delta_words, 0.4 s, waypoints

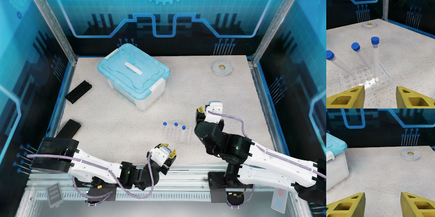R 172 684 391, 1 25 97, 100 -1 -1, 34. L 27 792 263, 62 20 76, 78 -1 -63, 30. Camera 953, 0 87 50, 100 0 0

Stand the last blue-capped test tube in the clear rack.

R up 1 tipaway 0 open 1 L left 7 down 3 away 1 ccw 1 open 1
